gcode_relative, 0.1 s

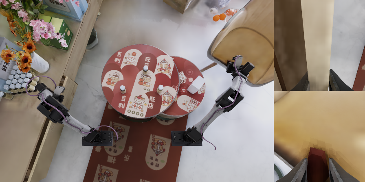R 546 -678 18, 79 -2 -61, -2 -100 1, 27. L 269 626 -38, 3 7 -100, -25 -97 -8, 20. Camera 6 31 1262, 25 0 -97, 0 -100 0

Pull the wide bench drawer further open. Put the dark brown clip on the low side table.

T1 G91 G1 X-3.3 Y3.1 Z9.5 A0.3 B0.4 C-0.1 S0.0
T2 G91 G1 X-2.7 Y-9.8 Z0.7 A-0.5 B0.1 C0.1 S0.0
